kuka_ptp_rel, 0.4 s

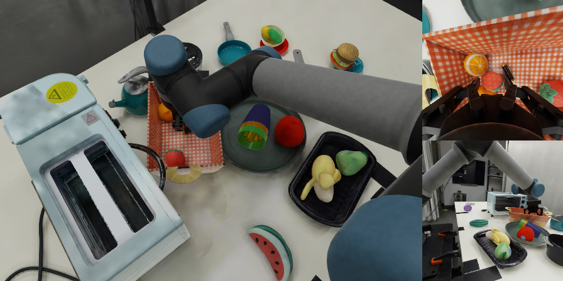R joints -185 -44 76 -131 -97 125, 780 44 39, 15 -13 -98, -75 63 -20, 60. Camera 410 249 677, 35 -30 -89, -65 -76 0

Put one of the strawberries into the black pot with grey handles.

PTP_REL {A1 0.10, A2 -0.18, A3 0.32, A4 -0.49, A5 -0.12, A6 0.07}
GRIP(19.5)
